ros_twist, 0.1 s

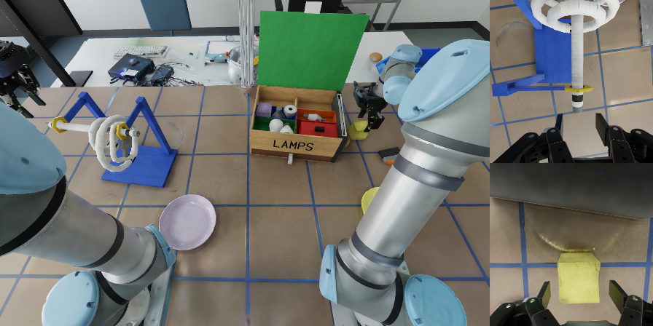R 649 -482 70, 0 0 -100, 100 2 0, 80. L 449 594 353, 0 0 -100, -99 14 0, 46. Camera 1 -5 750, 55 3 -83, 1 -100 -2

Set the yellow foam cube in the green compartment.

right_twist: {linear: {x: 0.000, y: 0.001, z: -0.021}, angular: {x: 0.00, y: 0.00, z: 0.00}}
right_gripper: {position: 0.080}
left_twist: {linear: {x: 0.000, y: 0.000, z: 0.000}, angular: {x: 0.00, y: 0.00, z: 0.00}}
left_gripper: {position: 0.046}
